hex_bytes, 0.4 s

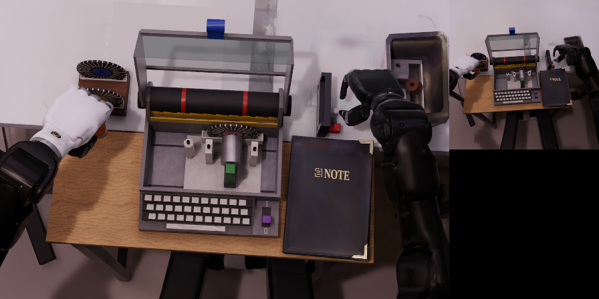R 213 1201 442, -53 85 -2, 6 6 100, 24, tips -28 92 160, -33 138 175, -34 100 113, -51 109 108, -69 116 101. L -216 1134 373, 0 100 4, 49 -3 87, 25, tips -11 109 152, -9 163 147, 8 124 97, 22 122 94, 44 125 93. Camera 1267, 0 96 28, 100 0 0

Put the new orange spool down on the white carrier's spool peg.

800800800800800800AB98008008008008008008008008008008008008008008005B28727AB7F67F0937DA8800800800800800800800800800800800800800800800
